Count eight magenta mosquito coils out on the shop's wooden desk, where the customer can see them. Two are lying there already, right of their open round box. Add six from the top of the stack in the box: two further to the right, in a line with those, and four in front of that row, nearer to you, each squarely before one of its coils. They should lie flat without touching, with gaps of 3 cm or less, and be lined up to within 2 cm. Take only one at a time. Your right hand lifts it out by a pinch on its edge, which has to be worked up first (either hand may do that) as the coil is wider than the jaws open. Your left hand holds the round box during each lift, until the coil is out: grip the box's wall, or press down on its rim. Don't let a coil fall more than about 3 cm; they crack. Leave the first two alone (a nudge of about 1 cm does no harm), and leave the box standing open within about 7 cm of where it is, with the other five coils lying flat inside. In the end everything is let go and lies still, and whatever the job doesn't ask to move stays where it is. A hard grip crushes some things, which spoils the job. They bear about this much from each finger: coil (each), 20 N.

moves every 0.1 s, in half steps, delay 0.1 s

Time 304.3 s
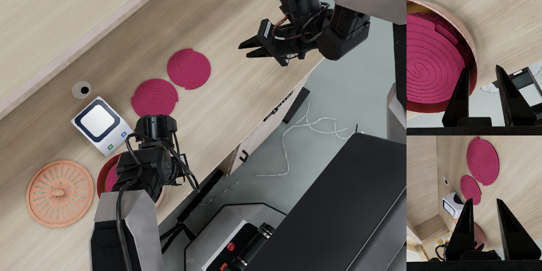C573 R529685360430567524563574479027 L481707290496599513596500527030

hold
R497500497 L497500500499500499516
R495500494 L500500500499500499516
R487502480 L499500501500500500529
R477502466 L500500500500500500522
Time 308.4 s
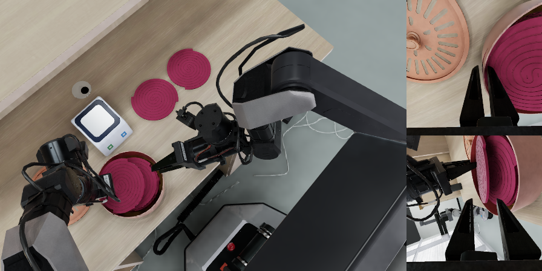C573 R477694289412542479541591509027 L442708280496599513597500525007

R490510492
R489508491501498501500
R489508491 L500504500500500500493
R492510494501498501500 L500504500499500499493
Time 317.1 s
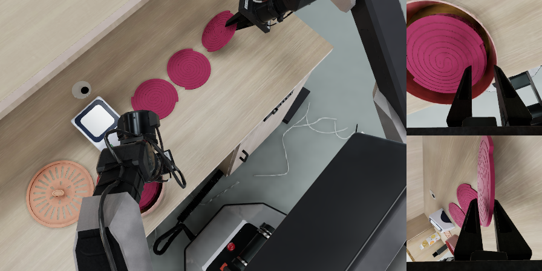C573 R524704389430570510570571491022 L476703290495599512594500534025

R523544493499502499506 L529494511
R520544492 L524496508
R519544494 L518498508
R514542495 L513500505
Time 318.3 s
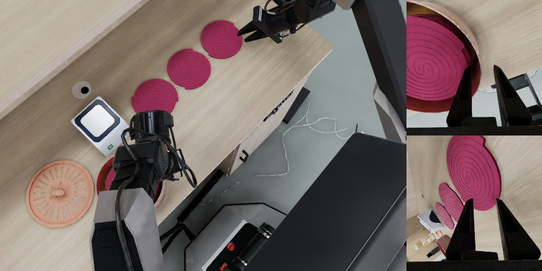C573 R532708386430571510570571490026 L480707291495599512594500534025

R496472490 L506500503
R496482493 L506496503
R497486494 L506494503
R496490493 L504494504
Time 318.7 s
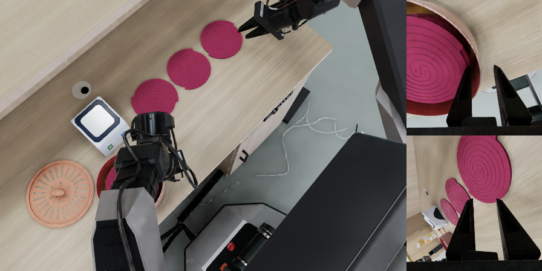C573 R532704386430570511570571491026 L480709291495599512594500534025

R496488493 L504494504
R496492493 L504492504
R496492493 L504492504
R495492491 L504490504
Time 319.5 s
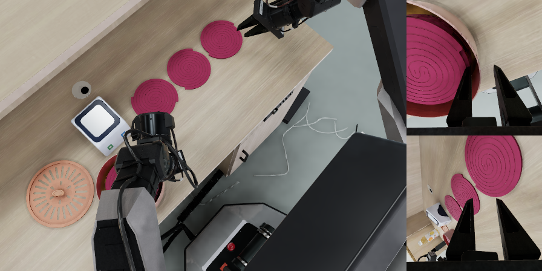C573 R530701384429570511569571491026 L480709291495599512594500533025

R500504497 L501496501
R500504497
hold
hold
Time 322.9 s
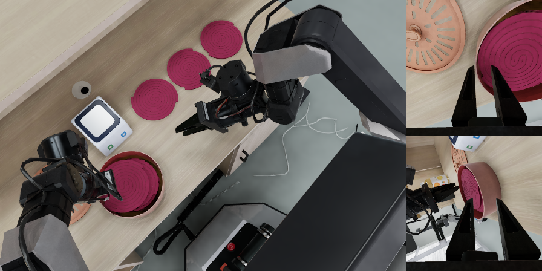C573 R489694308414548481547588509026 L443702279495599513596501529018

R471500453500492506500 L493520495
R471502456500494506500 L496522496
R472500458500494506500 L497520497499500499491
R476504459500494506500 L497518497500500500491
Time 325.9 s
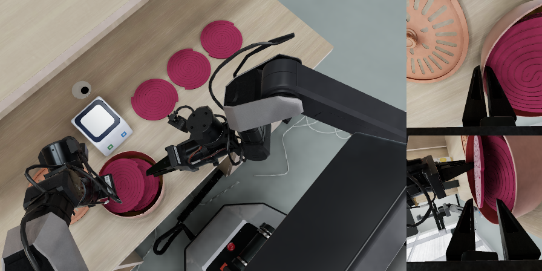C573 R472699288412540474539592512026 L442709279496599514596500528003

R461520487
R468516489
R474508489
R479494492500498500491
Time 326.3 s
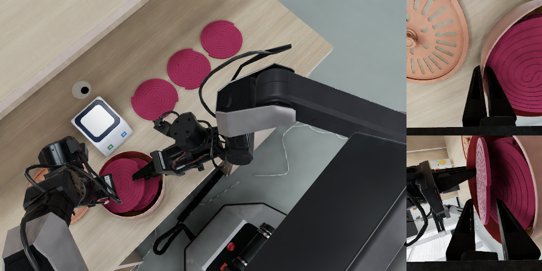C573 R465701286412540474539591512024 L442709279496599514596500528003

R483484494500498500491
R490484495500500500484
R494484497500500500488
R497488500500500500495
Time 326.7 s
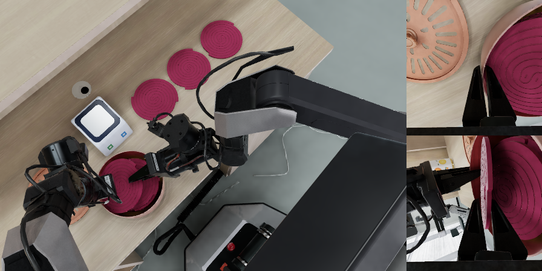C573 R463701285413542473540591512005 L442709279496599514596500528003

R496488501
R503478503
R513470505
R522462509
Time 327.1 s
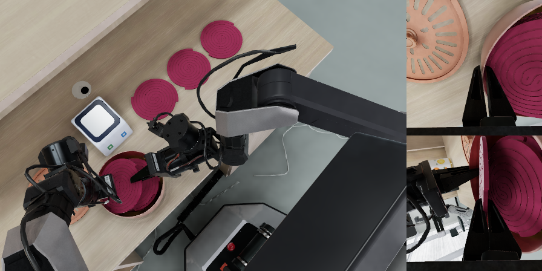C573 R465700285414543473541590512004 L442709279496599514596500528003

R525456512
R529462511
R529466511
R526470511
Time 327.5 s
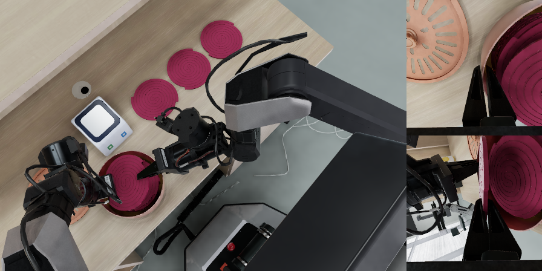C573 R471693286413542473540591512004 L442709279496599514596500528003

R522472509
R521474508
R521476508
R513484505
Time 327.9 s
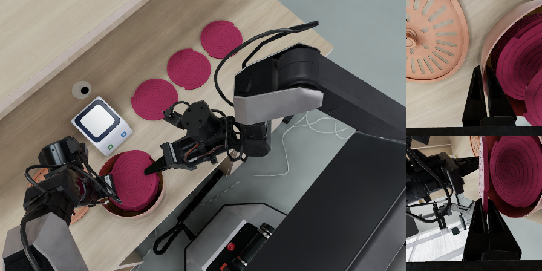C573 R474689288413542473540591511004 L442709279496599514596500528003

R506490503
R501494501
R501496501
hold
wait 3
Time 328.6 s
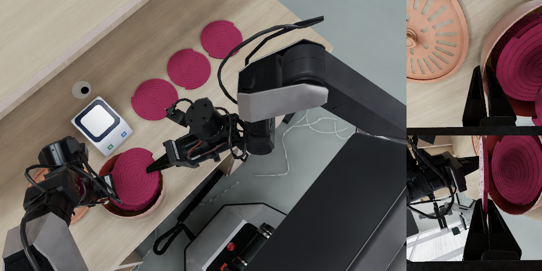C573 R475688288413541473540591512004 L442709279496599514596500528003

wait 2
R513498523501504499500
R525496545500506497500
R533494562499510496500
R534492567500512497500
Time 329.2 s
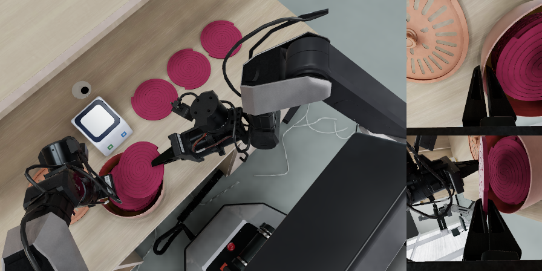C573 R479688295413543476542590510004 L442709279496599514596500528003

R534494567500512494500
R534494567500512494500
R534494567500514494500
R535496565500516492500
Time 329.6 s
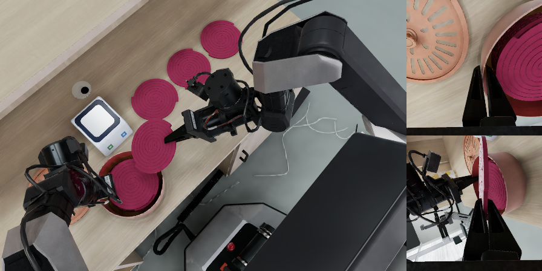C573 R486687308413546483546589507004 L442709279496599514596500528003

R534498564500516492500
R534496564499516493500
R535498565499516493500 L500502497499500499514
R537500567500516492500 L500502497499500499509
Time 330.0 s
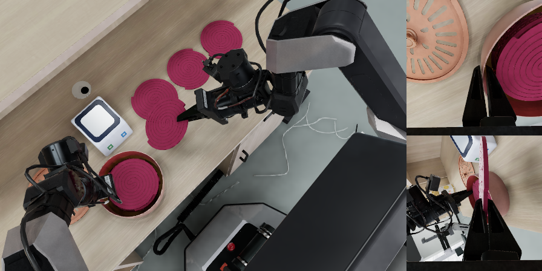C573 R494688322415553493553585501004 L443710279496599513596500528010

R535502565500518492500 L500486500500500500505
R535502565500518492500 L497462506
R535502565499518490500 L498452507
R535502565500518492500 L500450508
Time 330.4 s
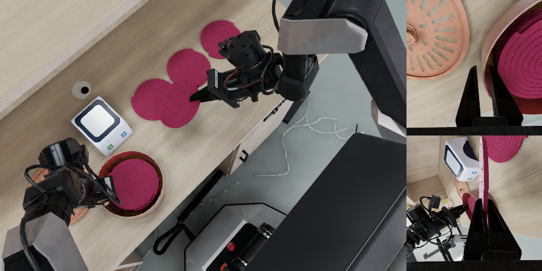C573 R500689333419558502558581494004 L442707278496599512596500528012

R532500568502518493500 L505462509
R534500569500518492500 L508472509
R532500568500516492500 L510478508
R531498569500516494500 L514482509501500499504
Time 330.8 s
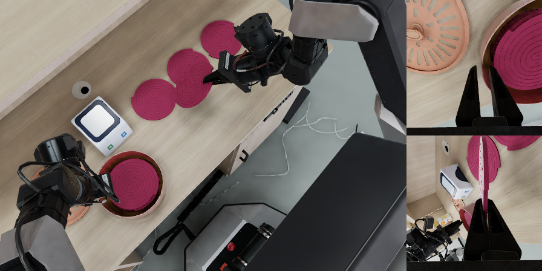C573 R508690347424564511562577486004 L443703278496599512596500529013

R532500571500516494500 L519482512
R532502568502516493500 L522484512
R531502567502514493500 L531488513
R531502567502514493500 L538490514
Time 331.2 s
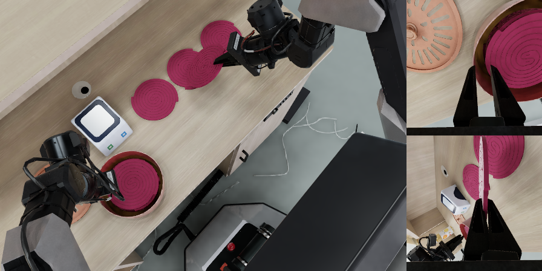C573 R515691359429568519565573480004 L448702280496599512596500529016

R534500569502514496500 L545490516503504500508
R535502571502512496500 L546490518503504500508
R535504568500512494500 L543488518
R534506567500508494500 L540490517
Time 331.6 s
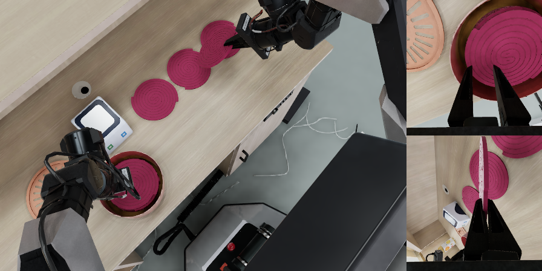C573 R521691371433570524565572476004 L455702282496599512596501528023

R534508567500506497500 L540492517
R535508568501506499500 L539492516
R535510565 L539494513
R535510565 L538492514
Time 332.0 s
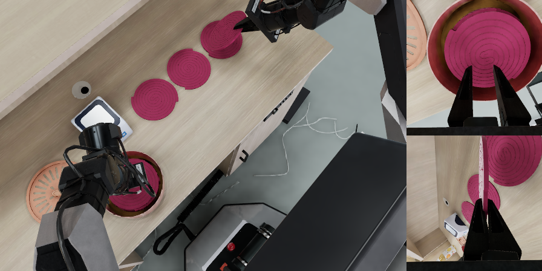C573 R527692383434571526566571475004 L461702284496599512596501528023

R537508567 L538492514
R538510568 L536494513
R537510567 L535494514
R537510567 L533492513
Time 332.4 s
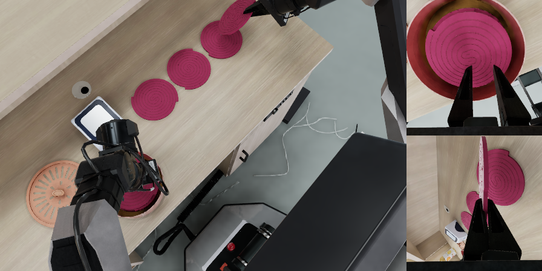C573 R534692395434571526566571475004 L468702286496599512596501528023

R535512565 L532492514
R535514565 L531492513501504499500
R533526557 L531492513
R529538549 L531492510
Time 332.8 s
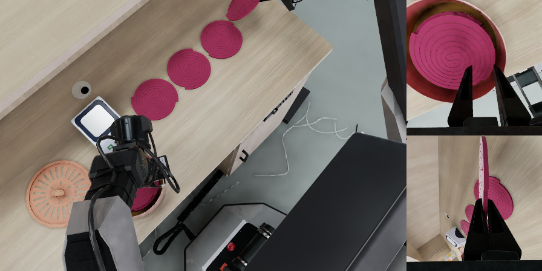C573 R541695408434570527566571475004 L474702288496599513596500527023

R520546533 L529492511
R515546522 L528492510
R514536506497500500509 L525494510
R517526498497500500509 L525496510
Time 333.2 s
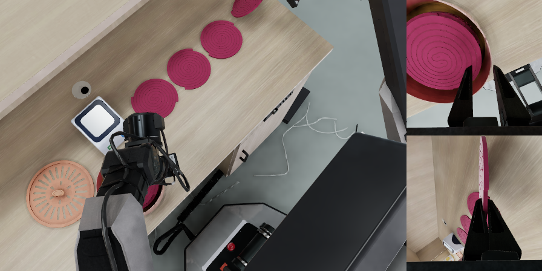C573 R544701411434571526566570474009 L478702289496599513596500527023

R519526494499502499515 L519498509
R520530492500502500510 L515500508
R520538490497500500510 L510502505
R520542490497500500506 L507502505
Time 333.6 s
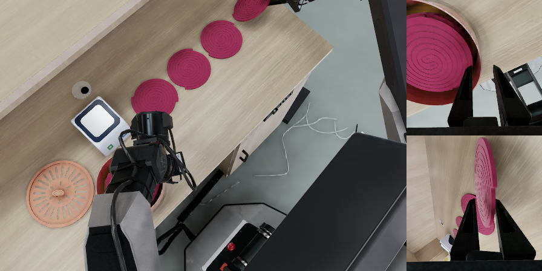C573 R548706410434571526566571474024 L480704289496599512596500527023

R517544492 L506500503
R516546491 L506502503
R512544492 L506502503
R510540493 L506502503
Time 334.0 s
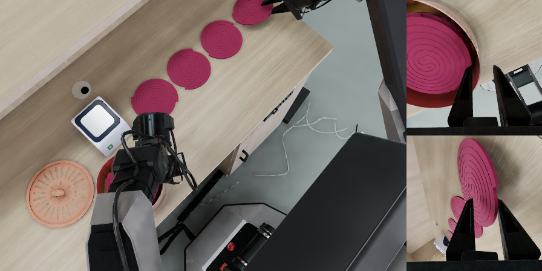C573 R550712410434571526566571474026 L480705290496599512596500527023

R517526489 L504502504
R526512487 L503502503
R523490490 L503502503
R515472492 L503500503
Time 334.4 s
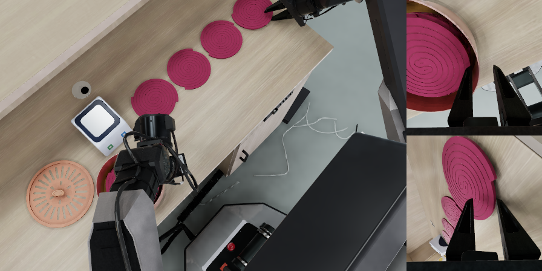C573 R554714407434571526566570473026 L481707290496599512596500527023

R505460493 L503500503
R502458493 L503500503
R498464491 L501502504
R495470491 L501502504
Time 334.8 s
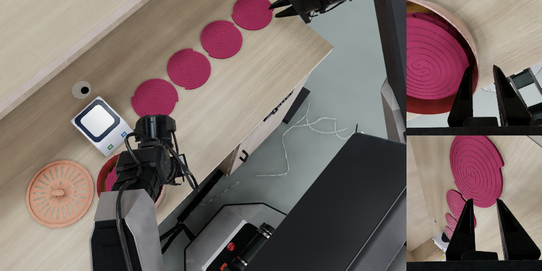C573 R554708406434571526566571474026 L481708290496599512596500527023

R495482494 L503500503
R495486494 L501496504
R496488493 L501496504
R496488493 L500496503
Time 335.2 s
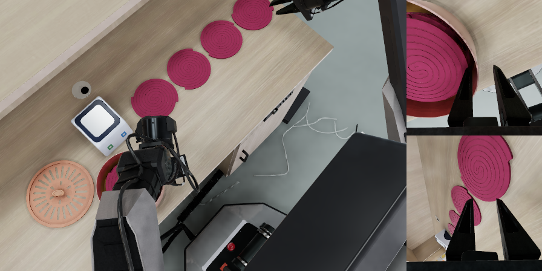C573 R554704405434571526566571474026 L481709290496599512596501527023

R496492496 L500494503
R496492496 L500494503
R495490494 L500492503
R495490494 L500492503
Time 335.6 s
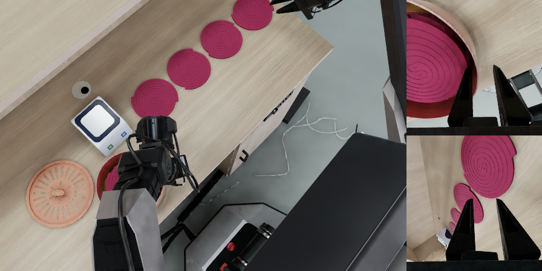C573 R554702404434570526566571474026 L481710289496599512596501527023

R496494496 L500494503
R497500497 L500494503
R497502497 L500496503
R497502497
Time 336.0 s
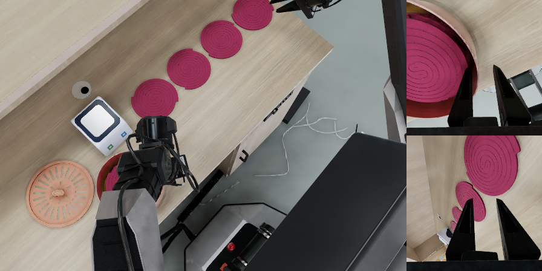C573 R553701404434570526565571474026 L481709290496599513596500527023

R497502497
hold
hold
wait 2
R488498481 L500500500500500500523
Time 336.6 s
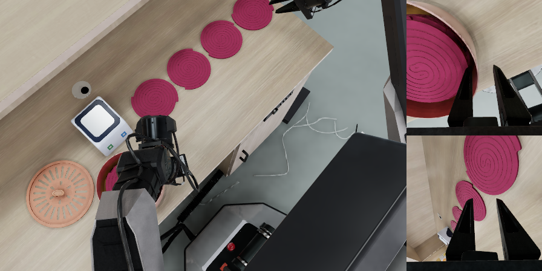C573 R553701404434570526565571474026 L481709290496599513596500527023

R473496462 L500500500500500500523
R460492444 L500500500500500500532
R457488441501494501500 L500500500500500500522
R456486440501492504500 L500500500500500500518
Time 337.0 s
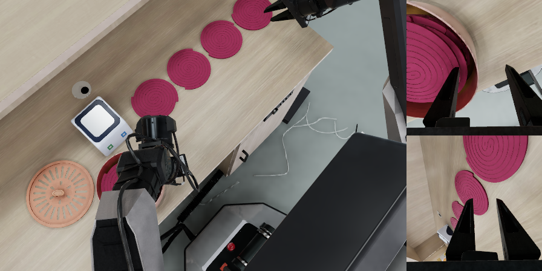C573 R547701394434571525566571474026 L481709290496599513596500527065

R457488441501492504500 L500500500500500500508
R457490439501492504500
R457490439501492504500
R457490439501490504500 L500478500
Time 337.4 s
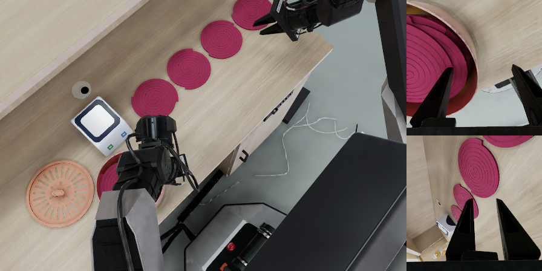C573 R539699382431569522565573477026 L481709290496599513596500527073

R457490439503490506500 L500454500
R457490439501490507500 L496452501503500500494
R459494437500488506500 L494466503503500500494
R460494439501488507500 L485486495500500500488
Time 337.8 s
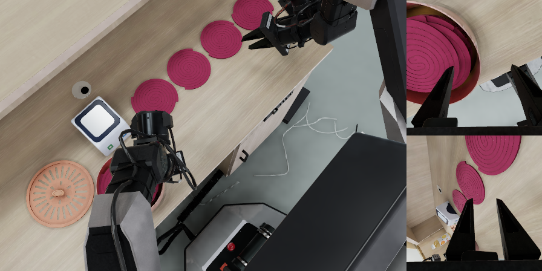C573 R531697370427566517563575481026 L480701290496599514596500527068

R459494437501488507500 L478496491499500499491
R459496437500488506500 L457500485499500499476
R459496437501488507500 L441500483500500500480
R459496437501488507500 L434502481500498500473
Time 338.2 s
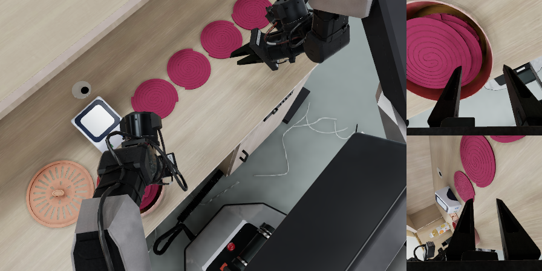C573 R521696357422561512560579488026 L471701287496599513597500525036

R460500436500486506500 L436502480500498500482
R460502436500486506500 L440502482500500500486
R460502436500488506500 L443502482499500499493
R461504433500486506500 L447502483
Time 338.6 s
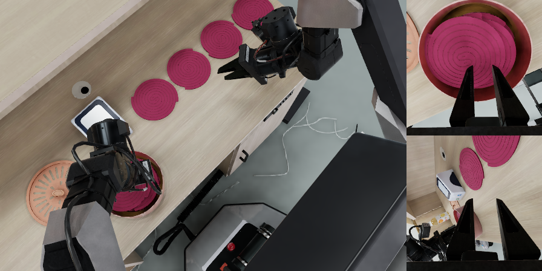C573 R514695346419558506557582492026 L460701285496599513597500525018

R461504433501486507500 L448502485
R462504435498486507500 L451502485
R462504435498486507500 L452500487
R460504436500488506500 L455500487
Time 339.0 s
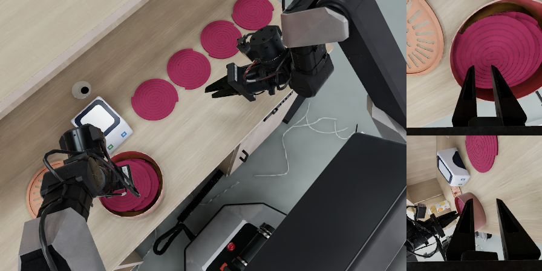C573 R506694334415553499553585498026 L450701282496599513597500525017

R461504433500488506500 L459502488
R462504432500486506500 L466506490
R462502435500486506500 L471508492
R460502436500488506500 L482516492
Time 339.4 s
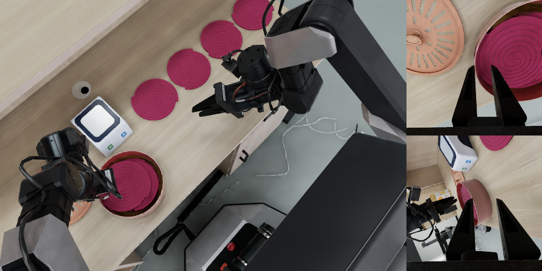C573 R498694320414550491550587502026 L442701280496599514597501525017

R457500439501488507500 L490520492
R459502440501488507500 L499520496
R460500442501490507500 L501520499
R463500445500492506500 L501522499
